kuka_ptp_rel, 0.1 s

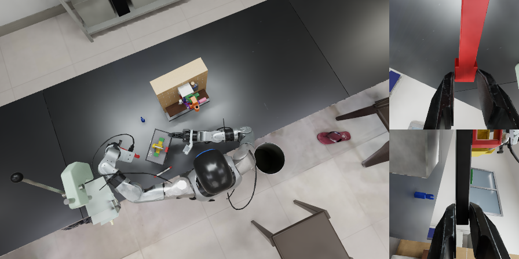R joints -41 -33 61 -22 -56 9 7, 260 97 120, 45 89 -4, -12 10 99, 12. L joints -85 91 -62 38 20 -64 -66, 310 355 151, 42 13 -90, -65 73 -20, 21. Camera 17 69 1189, 20 -8 -98, -41 -91 -1

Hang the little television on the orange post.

R: PTP_REL {A1 0.83, A2 -2.51, A3 -0.01, A4 -5.73, A5 -5.53, A6 3.25, A7 4.07}
R: GRIP(0.0)
L: PTP_REL {A1 -1.51, A2 -0.69, A3 0.96, A4 -2.71, A5 -2.31, A6 3.52, A7 -1.70}
L: GRIP(10.0)
